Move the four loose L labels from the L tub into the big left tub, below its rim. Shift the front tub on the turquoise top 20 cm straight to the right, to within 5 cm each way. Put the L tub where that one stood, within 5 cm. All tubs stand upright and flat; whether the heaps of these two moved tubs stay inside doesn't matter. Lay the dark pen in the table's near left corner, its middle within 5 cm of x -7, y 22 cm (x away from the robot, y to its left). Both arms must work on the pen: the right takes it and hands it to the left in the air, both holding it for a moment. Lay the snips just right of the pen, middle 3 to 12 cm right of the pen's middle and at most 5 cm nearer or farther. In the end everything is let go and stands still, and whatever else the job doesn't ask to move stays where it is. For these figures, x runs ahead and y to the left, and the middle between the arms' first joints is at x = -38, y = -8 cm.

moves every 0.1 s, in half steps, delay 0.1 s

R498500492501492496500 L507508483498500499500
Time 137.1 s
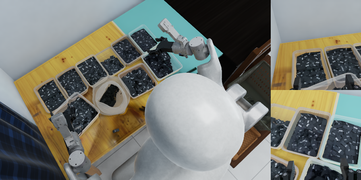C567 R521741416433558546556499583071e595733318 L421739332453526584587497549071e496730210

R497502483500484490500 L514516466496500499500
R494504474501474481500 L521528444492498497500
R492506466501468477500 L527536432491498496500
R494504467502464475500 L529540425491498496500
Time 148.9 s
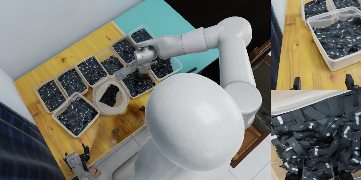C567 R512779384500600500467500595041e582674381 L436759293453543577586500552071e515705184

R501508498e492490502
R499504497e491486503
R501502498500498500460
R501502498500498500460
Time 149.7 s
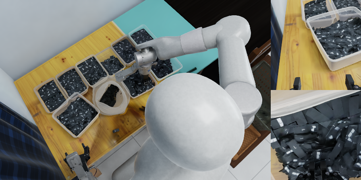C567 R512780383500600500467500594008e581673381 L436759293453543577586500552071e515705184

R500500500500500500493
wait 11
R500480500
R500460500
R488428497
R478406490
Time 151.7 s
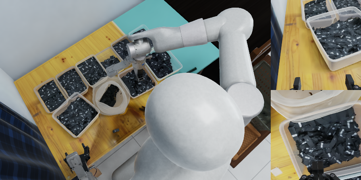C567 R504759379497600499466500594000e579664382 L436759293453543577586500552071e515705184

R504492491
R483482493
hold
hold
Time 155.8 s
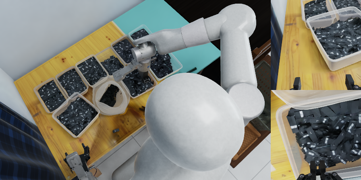C567 R509764379501600499459501591006e579661382 L436759293453543577586500552071e515705184

R393450437494492515495
R384480433491490520495
R387500425488490521495
R387504425489490519495
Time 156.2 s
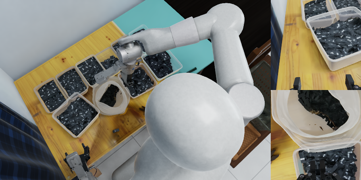C567 R487754367488599494454500589006e569661381 L436759293453543577586500552071e515705184

R386506422488490518495e426528484
R386504422486492520495
R387502425489492519495
R386502422488490518495
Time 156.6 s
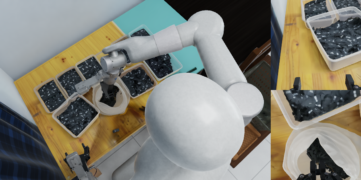C567 R463754352475596485449500586006e554667378 L436759293453543577586500552071e515705184

R394518425489492517495
R404536435491494513495
R430560447494496508495
R446574458e452564453
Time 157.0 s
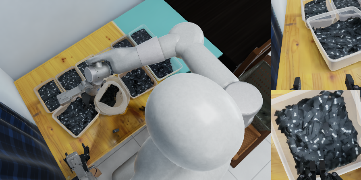C567 R440760338464590476444499583006e539676369 L436759293453543577586500552071e515705184

R467574470e465558459
R475560469
R489534485497500501535
R500514493498498499535
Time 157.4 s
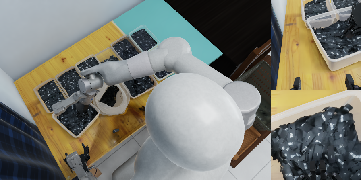C567 R434770333464590476444500583009e533683363 L436759293453543577586500552071e515705184

R502504501500500500527
R501502503500500500509
hold
hold
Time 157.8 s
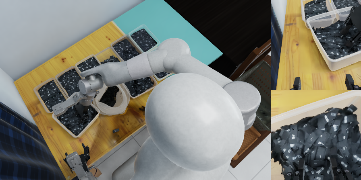C567 R435772333464590475443500582040e533684362 L436759293453543577586500552071e515705184

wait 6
R507480505
R515460510
R531426529503496499500
R547408544506492499500
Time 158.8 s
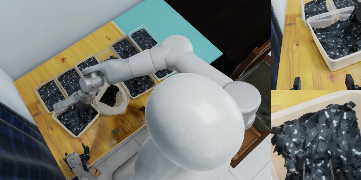C567 R438767334466590475443501582040e536681365 L436759293453543577586500552071e515705184

R569426569512480496500e558440549
R587456581517470492500e560440543
R597480585518466491500
R600490588521464490500
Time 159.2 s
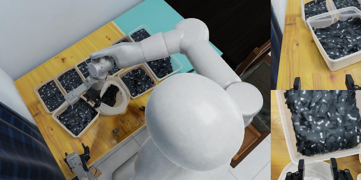C567 R454756347474594477429498570040e546669374 L436759293453543577586500552071e515705184

R600492588521464487500
R599492585521464487500
R598492587521464490500e561472517
R601494586520464489500e565478515
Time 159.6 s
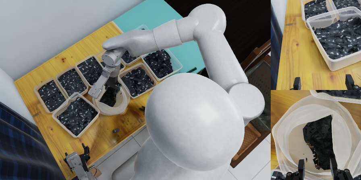C567 R475755364488598486411496546040e557659378 L436759293453543577586500552071e515705184

R601504579518466488500
R598510579518466488500
R583536566513476492500
R568560556508486496500
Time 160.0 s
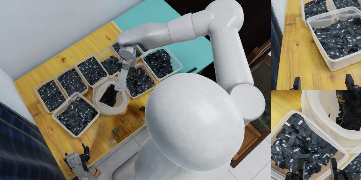C567 R496758381498600498402499521040e568655381 L436759293453543577586500552071e515705184

R549564531502494497500
R532556517
R513530506
R507510500
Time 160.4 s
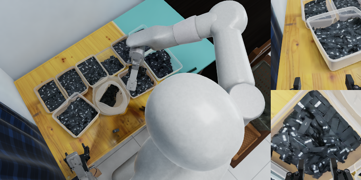C567 R505769387500600500401500517040e572658381 L436759293453543577586500552071e515705184

hold
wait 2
R493518503500502500500
R488538507500504500500
R492550502
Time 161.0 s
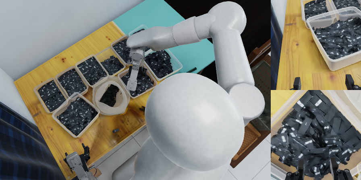C567 R504771388500600501402500518040e571660381 L436759293453543577586500552071e515705184

R498552496
R501536496
R502520497
R498508499
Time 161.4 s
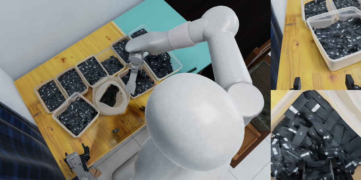C567 R503779388500600500402500519040e567665381 L436759293453543577586500552071e515705184

R501506498
R501504498500500500460
R501504498500500500460
R502504497498500499473
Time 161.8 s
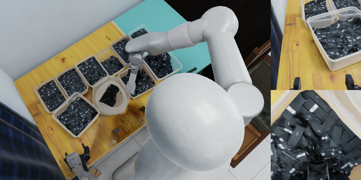C567 R503780388500600500402500519018e567665381 L436759293453543577586500552071e515705184

R501502498498500499493
R500500500500500500495
R498500499500500500495
R498500499500500500495
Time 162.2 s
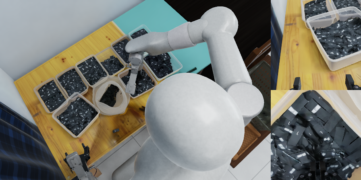C567 R503780388500600500402500519006e567665381 L436759293453543577586500552071e515705184

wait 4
R500478500
R500456500
R485422497
R472400491
R444398476498506506495
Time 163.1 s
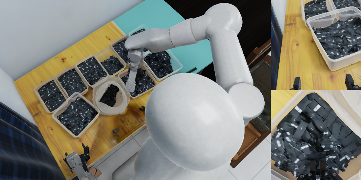C567 R503770386502600499402502519006e568660381 L436759293453543577586500552071e515705184

R424406463495512507495
R405440445490522510495
R391472436485534514495
R393494429481538514495e451544491
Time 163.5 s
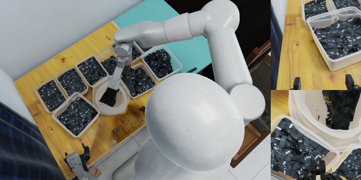C567 R486755377495600494406498534006e563656380 L436759293453543577586500552071e515705184

R392502428478538514495e452556489
R394504425478538514495
R394504425478538514495
R392504424478538514495
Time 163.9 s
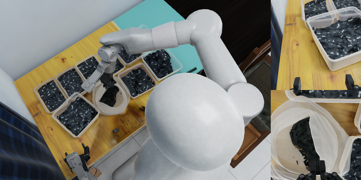C567 R464754363481597483421495561006e553666377 L436759293453543577586500552071e515705184

R395508426479540513495
R408524430480532511495e453580463
R420540436484522509495e456580455
R440564447489514505495
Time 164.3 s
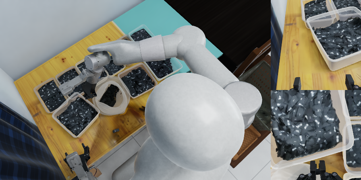C567 R441758350465591477441498581006e542680370 L436759293453543577586500552071e515705184

R453574456494506501495
R469564471
R479554478
R490530490500500500535
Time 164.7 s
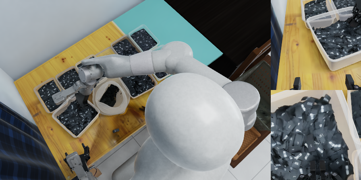C567 R433770343464590476444500583006e535688362 L436759293453543577586500552071e515705184

R497510493500500500535
R499500502500500500527
R500500500500500500509
hold
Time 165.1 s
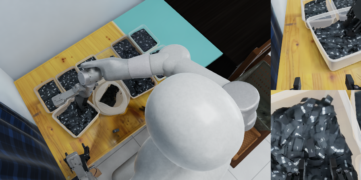C567 R433772343464590476444500583039e534689360 L436759293453543577586500552071e515705184

hold
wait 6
R507480505
R516460508
R533426520502494501500
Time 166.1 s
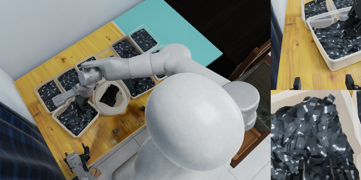C567 R434770342465590475444500583040e535688362 L436759293453543577586500552071e515705184

R550404527504486501500
R568426539513462502500
R582460546519442501500
R593486552523434499500e545450533
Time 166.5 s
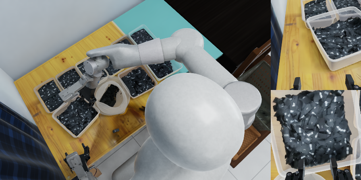C567 R449756347472592473423496564040e545677372 L436759293453543577586500552071e515705184

R590492552524430500500e542460527
R592496543521430497500
R590496545521430497500
R590494545523430499500
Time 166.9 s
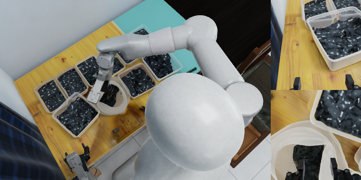C567 R466755355485596476403489520040e553669377 L436759293453543577586500552071e515705184

R590496545523430499500
R592496543521430497500
R592496543522430496500
R590500542521432497500e550456508
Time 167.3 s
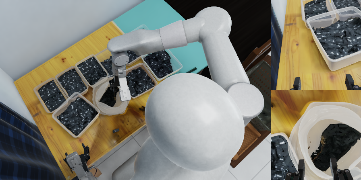C567 R485755364496599487407492465040e563662380 L436759293453543577586500552071e515705184

R590504542520434499500e556460507
R582534539516456499500
R573566531508476498500
R556570517502488497500
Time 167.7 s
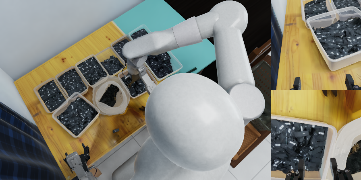C567 R501760372499600500429499430040e572658381 L436759293453543577586500552071e515705184

R539556507
R516528501
R509510501
hold
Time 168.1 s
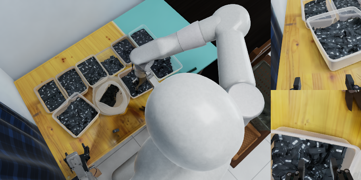C567 R508769374500600500431500428040e575662382 L436759293453543577586500552071e515705184

hold
R497522501
R492540502500496500500
R497550498
R502552497
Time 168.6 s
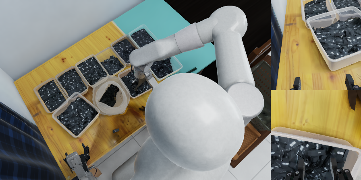C567 R506774374500600501432500427040e574664382 L436759293453543577586500552071e515705184

R502536497
R502518497
R500508500
R500506500
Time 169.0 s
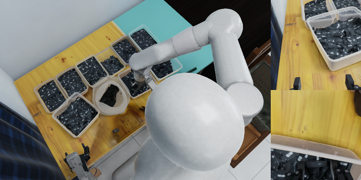C567 R507780374500600500432500427040e572668381 L436759293453543577586500552071e515705184

R501504498500500500460
R501504498500500500460
R503502502501500498473
R503502502501500498492
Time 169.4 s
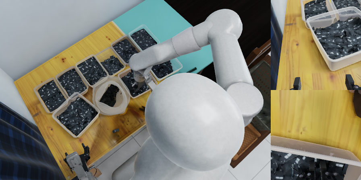C567 R507780374500600500432500427007e572668381 L436759293453543577586500552071e515705184

R500500500500500500495
R500500500500500500495
R500500500500500500495
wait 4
R500476500
R500452500
R481418496
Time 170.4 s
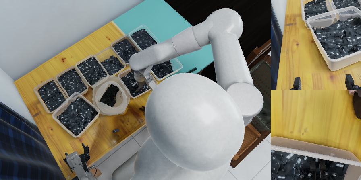C567 R508778373501600500432501427006e572666381 L436759293453543577586500552071e515705184

R465394491
R439394480498514503495
R422406469493528503495e463468494
R414446463488548504495e450490492
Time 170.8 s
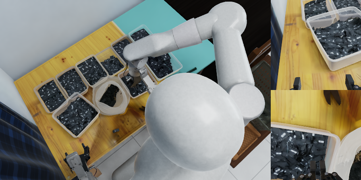C567 R500759369501600497426499433006e570659381 L436759293453543577586500552071e515705184

R412482462482566505495
R418498461482570502495
R420500455480572501495
R421502453477572501495
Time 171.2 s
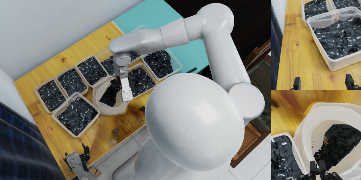C567 R480754360493598484402491485006e560661379 L436759293453543577586500552071e515705184

R418502454478572504495
R420502455479572503495
R421502453477572501495
R419502452476572503495
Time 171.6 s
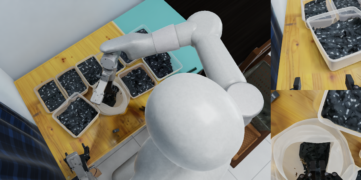C567 R463754352479595476410491542006e553669377 L436759293453543577586500552071e515705184

R420502450476572503495
R426518452480560501495
R432534451483550500495
R443558456487530501495e463578458
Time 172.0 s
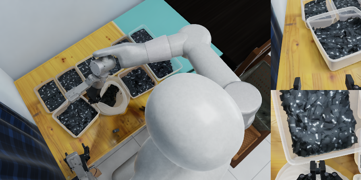C567 R448756345467591477436496577006e548679373 L436759293453543577586500552071e515705184

R455576460492512502495
R467572470496504499495
R475556476
R487530487498500499535
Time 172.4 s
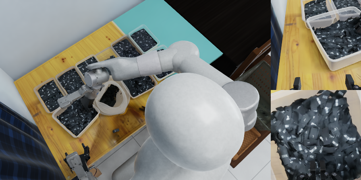C567 R439769339464590476444499583006e541690366 L436759293453543577586500552071e515705184

R498510492498500499535
R498500499500500500527
R498500499500500500509
hold
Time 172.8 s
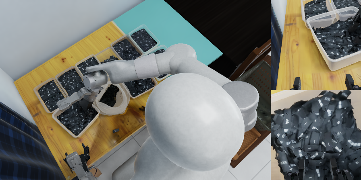C567 R439772338464590476444500583039e539692364 L436759293453543577586500552071e515705184

hold
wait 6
R509480504
R516458508
R535428526502500501492
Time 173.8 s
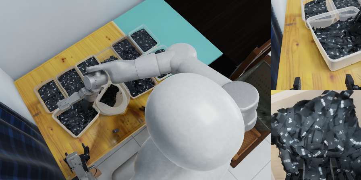C567 R440770338465590475443500582040e541691365 L436759293453543577586500552071e515705184

R556408536503502499492
R582430554507504497495
R600458563509502497500
R615484569509504494500
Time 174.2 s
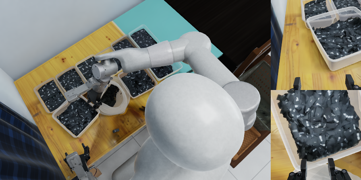C567 R454756345466592478444499583033e554684374 L436759293453543577586500552071e515705184

R618494568510504492500
R619498567511504491500
R616498567511506491500
R616498567510506492500
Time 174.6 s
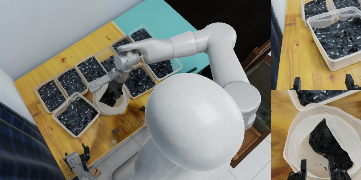C567 R480755359472595486446496584033e577677380 L436759293453543577586500552071e515705184

R619498567510504492500
R620496565510504492500
R619496564512506493500
R617498566512506493500
